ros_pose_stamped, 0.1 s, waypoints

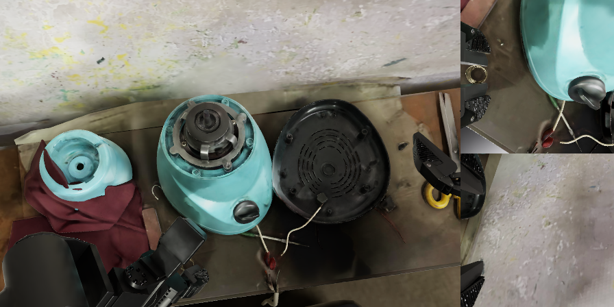R 379 -336 194, 93 26 -25, 28 -96 2, 82. L 258 99 21, 24 -34 -91, -82 -58 0, 23. Camera 163 42 806, 34 -7 -94, -21 -98 0
right_pose: {position: {x: 0.3787, y: -0.3364, z: 0.1942}, orientation: {x: -0.782, y: -0.118, z: -0.607, w: 0.076}}
right_gripper: {position: 0.0824}
left_pose: {position: {x: 0.2576, y: 0.0990, z: 0.0209}, orientation: {x: 0.867, y: -0.449, z: 0.192, w: 0.099}}
left_gripper: {position: 0.0233}

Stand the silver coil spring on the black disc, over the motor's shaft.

left_pose: {position: {x: 0.2574, y: 0.0993, z: 0.0338}, orientation: {x: 0.867, y: -0.449, z: 0.194, w: 0.097}}
left_gripper: {position: 0.0176}
